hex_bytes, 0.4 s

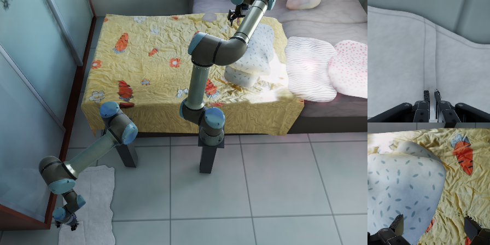R 342 1083 1372, 0 100 0, -100 0 -4, 88. L -766 1977 363, 0 100 1, -31 -1 95, 9. Camera 2011, 0 85 52, 100 0 0

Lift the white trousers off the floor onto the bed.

8008008008008008000007F880577E800800800FEE
